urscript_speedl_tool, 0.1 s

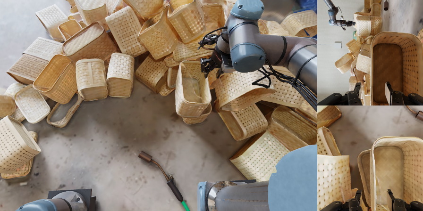R 239 606 424, -1 100 1, -100 -1 1, 45. L -807 801 90, 76 2 65, 0 100 -3, 45. Camera 956, 2 91 42, 100 -2 0

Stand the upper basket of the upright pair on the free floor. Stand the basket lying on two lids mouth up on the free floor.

speedl(in_tool([0.007, -0.001, 0.125, 0.02, 0.01, 0.00]), a=5) # right
rq_move(124) # right
speedl(in_tool([-0.003, 0.004, 0.098, -0.03, 0.00, -0.02]), a=5) # left
rq_move(124) # left
